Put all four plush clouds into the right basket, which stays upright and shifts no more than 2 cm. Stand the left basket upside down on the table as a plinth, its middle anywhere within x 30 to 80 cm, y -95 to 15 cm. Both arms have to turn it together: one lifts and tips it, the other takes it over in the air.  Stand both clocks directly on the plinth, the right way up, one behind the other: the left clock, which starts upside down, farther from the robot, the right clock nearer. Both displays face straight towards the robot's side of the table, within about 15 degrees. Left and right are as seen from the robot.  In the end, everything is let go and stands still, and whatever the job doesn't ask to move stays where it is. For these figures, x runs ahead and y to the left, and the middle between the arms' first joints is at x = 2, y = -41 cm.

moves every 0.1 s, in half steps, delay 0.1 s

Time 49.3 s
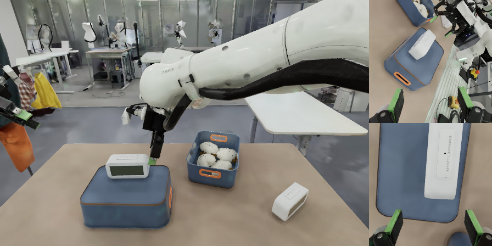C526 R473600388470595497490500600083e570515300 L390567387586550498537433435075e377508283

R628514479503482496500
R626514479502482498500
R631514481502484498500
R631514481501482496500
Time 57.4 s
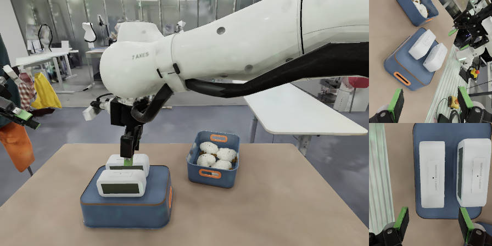C526 R466585370483599499502501600069e569513294 L390567387586550498537433435075e377508283

R572476493
R554484497
R522496499
R506500499
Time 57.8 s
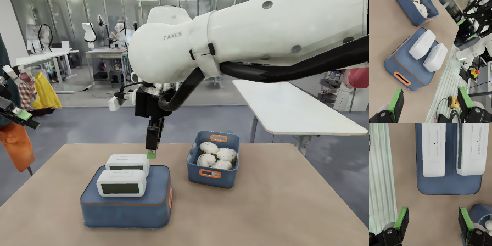C526 R480580369483599499501501600069e577509286 L390567387586550498537433435075e377508283

hold
hold
hold
hold
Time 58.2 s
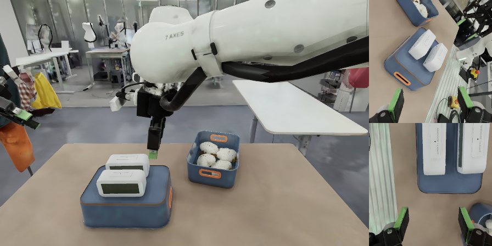C526 R480580369483599499501501600069e578509286 L390567387586550498537433435075e377508283

hold
hold
hold
hold
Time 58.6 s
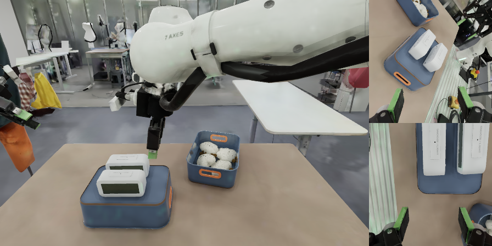C526 R480580369483599499501501600069e577509286 L390567387586550498537433435075e377508283

hold
hold
hold
hold
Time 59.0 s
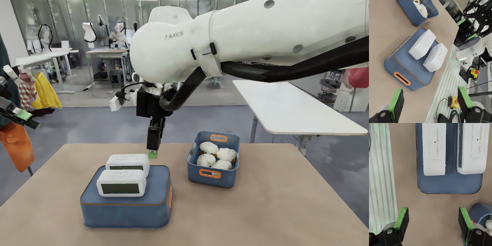C526 R480580369483599499501502600069e577509286 L390567387586550498537433435075e377508283

hold
hold
hold
hold
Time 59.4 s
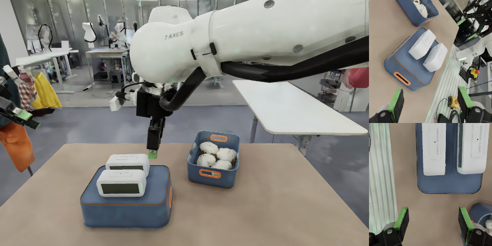C526 R480580369483599499501501600069e577509286 L390567387586550498537433435075e377508283

done
